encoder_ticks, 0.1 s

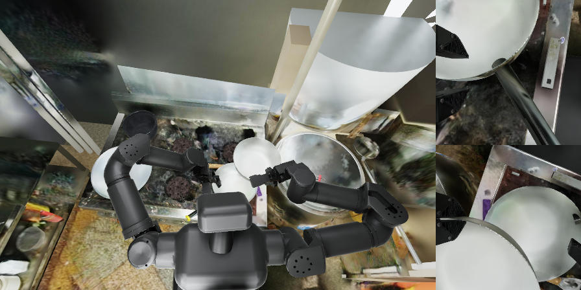R joints -135 -81 133 -156 -11 55 64, 335 -231 225, 22 7 -97, 93 29 23, 4. L joints 67 154 46 -116 -1 0 -38, 352 17 90, 2 -24 -97, -11 97 -24, 45. Camera -87 27 1232, 52 -3 -85, -1 -100 3
515,1127,3556,275,1922,2679,2778,4,2812,3798,2574,730,2037,2043,1618,45

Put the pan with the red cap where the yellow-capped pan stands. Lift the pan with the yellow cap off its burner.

522,1153,3549,289,1918,2619,2771,0,2772,3769,2575,698,2044,2021,1598,46
